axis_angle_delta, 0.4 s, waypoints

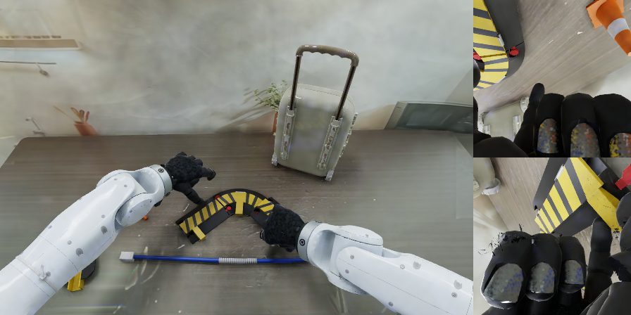R 387 -106 45, -1 -1 -100, -76 -65 1, 13, tips 16 -150 194, 13 -164 185, 3 -134 103, 12 -132 88, 23 -131 82. L 528 109 77, -6 -25 -97, 97 -26 1, 63, tips -56 123 191, -48 197 187, -32 128 99, -19 132 92, -5 139 85. Camera 79 -11 700, 67 2 -74, 0 -100 -2

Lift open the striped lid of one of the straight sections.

right position: 0.0 0.0 -0.7; rotation: -0.01 -0.33 -0.94 1.6; gripper: 0.0; thumb: 0.0 0.0 0.0
left position: 0.0 0.0 0.0; rotation: 0.40 0.32 0.86 0.1; gripper: 6.5; thumb: 0.0 0.0 0.0; index: 0.1 -0.1 0.0
